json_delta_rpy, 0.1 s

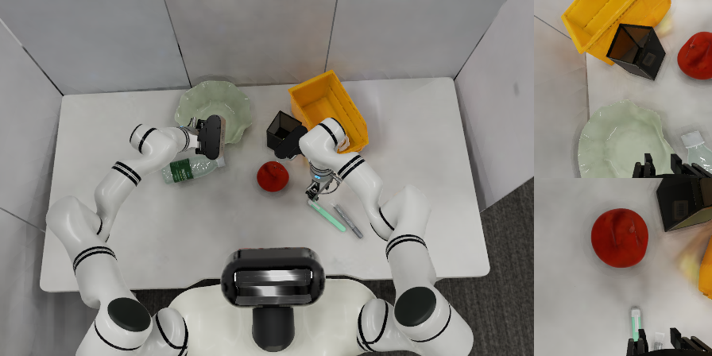R 362 -140 79, -3 -6 -100, 70 -71 3, 35. L 509 145 128, 42 -26 -87, -87 13 -47, 27. Camera -37 1 1313, 34 0 -94, -4 -100 -1

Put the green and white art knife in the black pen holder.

{"right": {"position": {"x": -3.2, "y": 1.1, "z": -7.7}, "rotation": {"roll": 0.0, "pitch": 0.7, "yaw": 0.1}, "grip": 0.58}, "left": {"position": {"x": -0.7, "y": 13.0, "z": -6.2}, "rotation": {"roll": 3.1, "pitch": -1.3, "yaw": -4.8}, "grip": 0.44}}
